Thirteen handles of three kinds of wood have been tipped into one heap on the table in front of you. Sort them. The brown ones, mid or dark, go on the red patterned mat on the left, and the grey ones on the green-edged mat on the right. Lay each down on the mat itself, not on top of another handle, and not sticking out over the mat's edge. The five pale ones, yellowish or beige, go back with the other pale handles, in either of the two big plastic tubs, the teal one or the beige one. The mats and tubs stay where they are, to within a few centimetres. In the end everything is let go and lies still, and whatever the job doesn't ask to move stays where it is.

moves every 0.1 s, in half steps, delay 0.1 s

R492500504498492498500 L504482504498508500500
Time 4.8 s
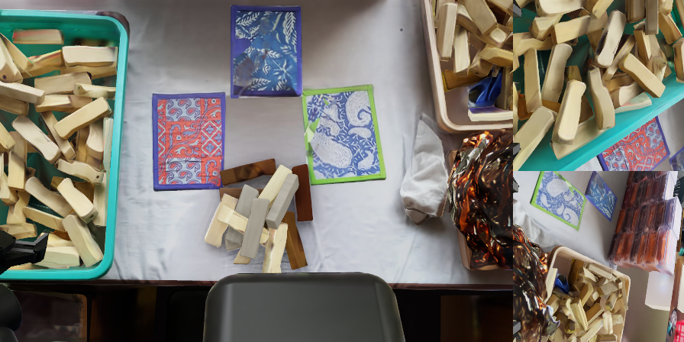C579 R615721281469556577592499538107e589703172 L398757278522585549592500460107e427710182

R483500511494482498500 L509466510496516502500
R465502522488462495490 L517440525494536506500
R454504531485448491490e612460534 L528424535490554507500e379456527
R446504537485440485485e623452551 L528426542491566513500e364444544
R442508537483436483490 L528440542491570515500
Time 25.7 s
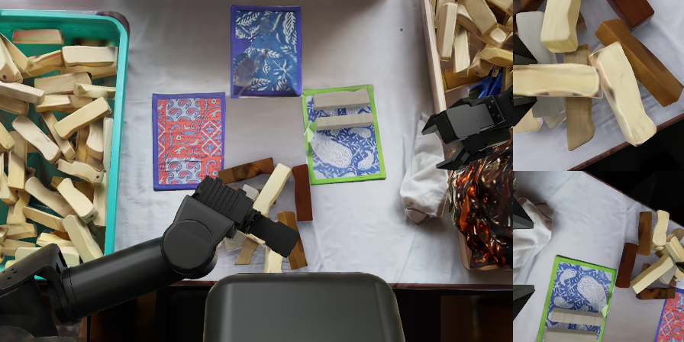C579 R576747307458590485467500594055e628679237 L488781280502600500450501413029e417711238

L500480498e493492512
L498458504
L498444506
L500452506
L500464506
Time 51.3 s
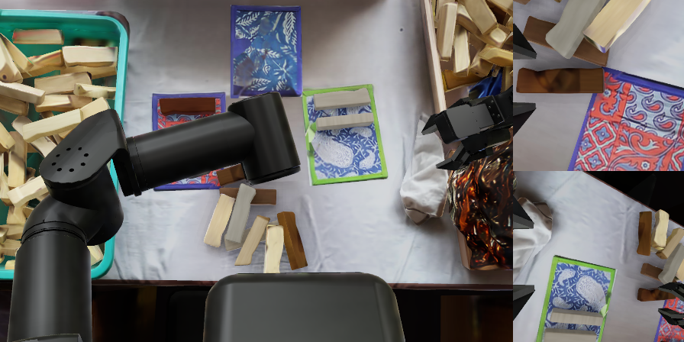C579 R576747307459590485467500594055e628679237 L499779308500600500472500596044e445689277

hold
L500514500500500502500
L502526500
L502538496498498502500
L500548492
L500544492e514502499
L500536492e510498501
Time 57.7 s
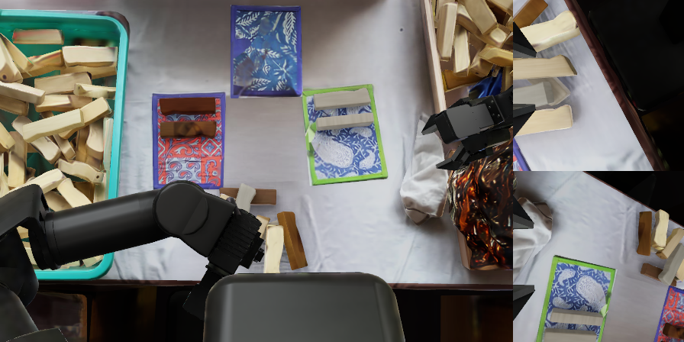C579 R576747307459590485467500594055e628679237 L492773263501600503411500546047e414700255

L501526486
L502510492
hold
hold
hold
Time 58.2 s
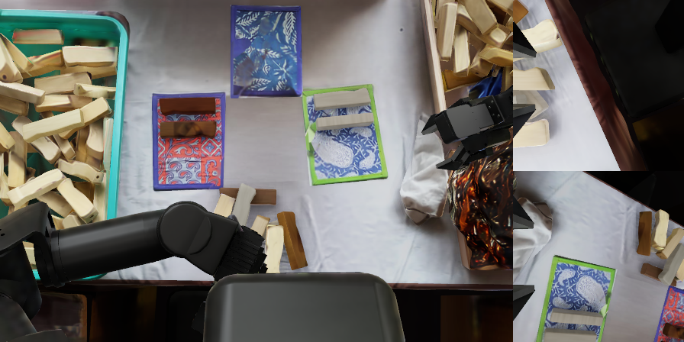C579 R576747307459590485467500594055e628679237 L493777262502600503410500544047e414703251

hold
L500518502502500498500
L498536504
L496542500
L498538500
L500532500
L500530500
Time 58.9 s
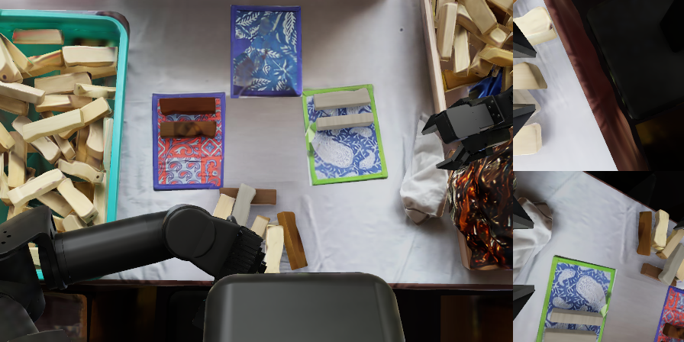C579 R576747307459590485467500594055e628679237 L492785263502600504410500544047e415704250

L500516498500500500460
L500506498500500500460
L500500498500500500464
L500500500500500500471
L500500500500500500471
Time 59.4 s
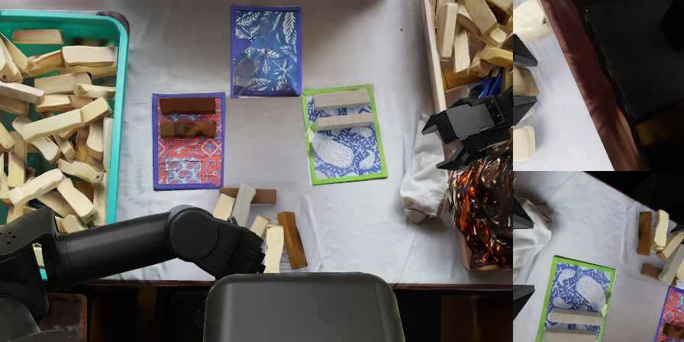C579 R576747307459590485467500594055e628679237 L492787262502600504410500544029e416704250

L500500500500500500471
L500490500
L500480500
L500456500
L500436506
L503428510
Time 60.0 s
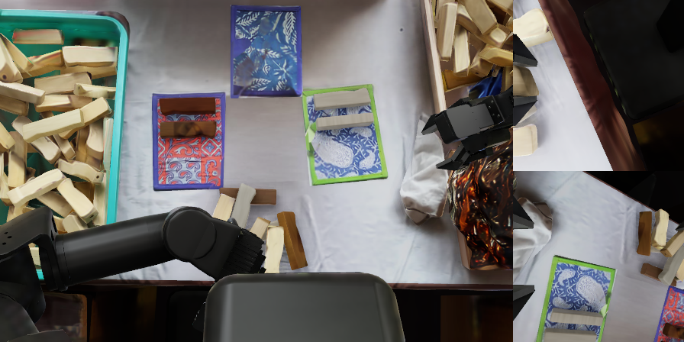C579 R576747307459590485467500594055e628679237 L492780261501600503410500544029e415703250

L501430510
L500446508
L500464508
L498482506
L498492506
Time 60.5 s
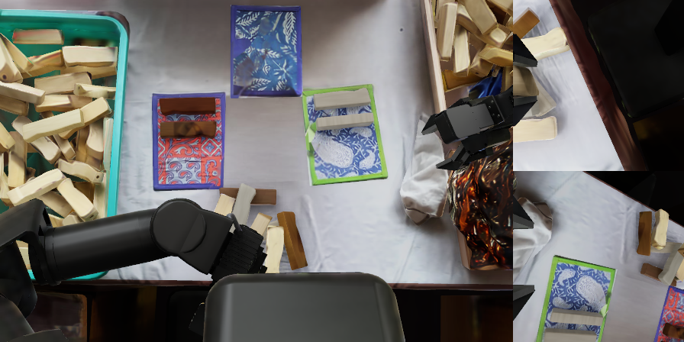C579 R576747307459590485467500594055e628679237 L493769261502600503410500544029e413701252

L498496506
L500496506
L498496506
hold
hold
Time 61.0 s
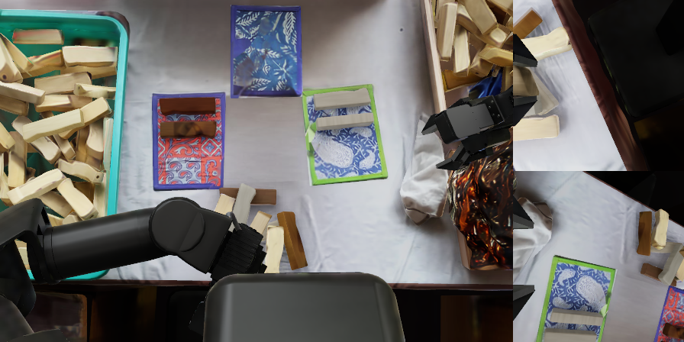C579 R576747307459590485467500594055e628679237 L492768262502600504410500544029e411700252

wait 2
L486494505500504500490
L473486512500506500490
L437476527500514500490
L412470539498520500490
L387476554498522502490
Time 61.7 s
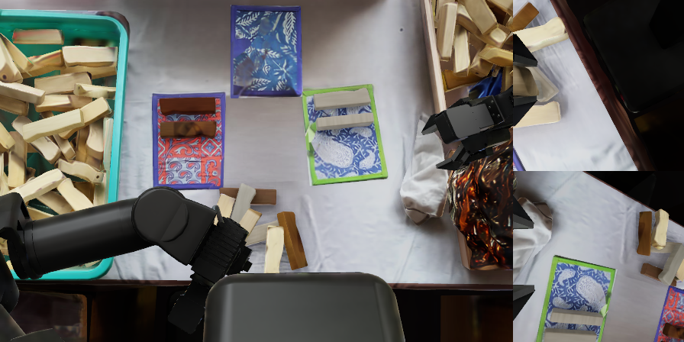C579 R576747307459590485467500594055e628679237 L479763266503600501417502555029e404692253

L379484557498522502490
L371490559498522504490
L373492559500524504490
L373492559500524504490
L375490555498522504490
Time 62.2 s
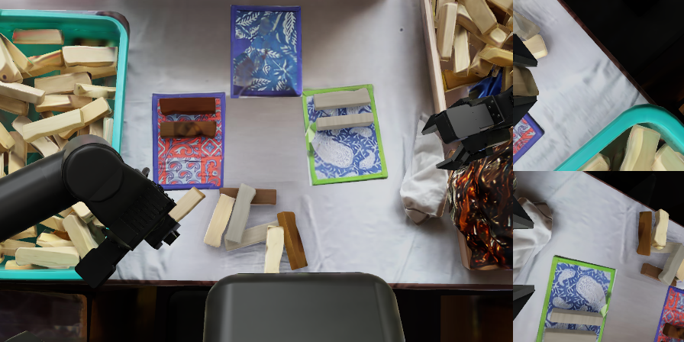C579 R576747307459590485467500594055e628679237 L452762278502600498431503572029e392679252

L377488553496522504490
L379488551496522504490
L373488549496526504490e459420480
L359486552496530504490e458414472
L347484557496532506490e462422464
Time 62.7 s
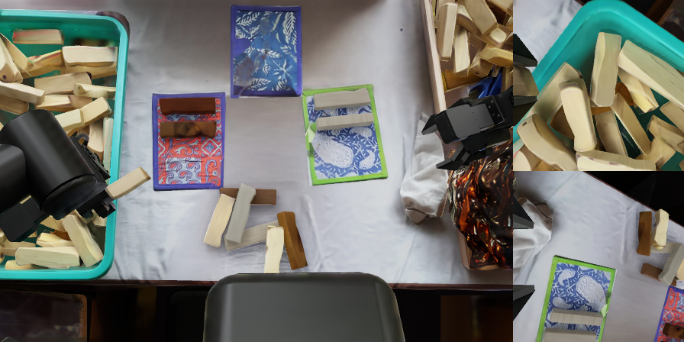C579 R576747307459590485467500594055e628679237 L423760292500600495447504585029e384666246

L339482555494534506490e468438460
L339484551494532508490e474456461
L346488547496526508490
L374506539496520506490
L392522536496518504490
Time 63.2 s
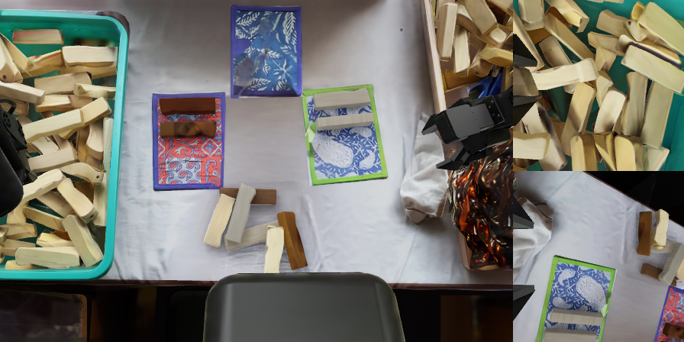C579 R576747307459590485467500594055e628679237 L391758304495600493469505595029e380658241

L435544518498510504490
L474560503
L502558492
L500542492
L498530494
